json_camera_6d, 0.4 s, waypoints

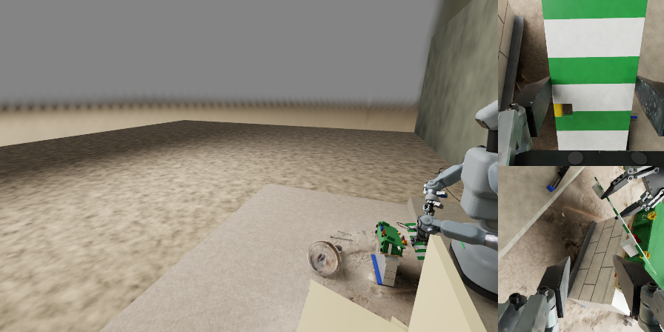R 1268 387 1790, -48 79 -39, -72 -61 -33, 40. L 1126 529 1663, 27 67 70, 96 -12 -26, 67. Camera 1219, 0 -96 -28
{"right": {"position": [1.268, 0.387, 1.790], "rotation": [0.492, -0.119, -0.862, -0.723, -0.608, -0.328], "gripper": 0.040}, "left": {"position": [1.126, 0.529, 1.663], "rotation": [0.088, -0.736, 0.671, 0.959, -0.120, -0.257], "gripper": 0.067}}

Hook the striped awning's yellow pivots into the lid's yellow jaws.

{"right": {"position": [1.252, 0.392, 1.776], "rotation": [0.597, -0.026, -0.802, -0.641, -0.616, -0.457], "gripper": 0.039}, "left": {"position": [1.143, 0.502, 1.706], "rotation": [0.006, -0.793, 0.609, 0.942, -0.200, -0.270], "gripper": 0.026}}
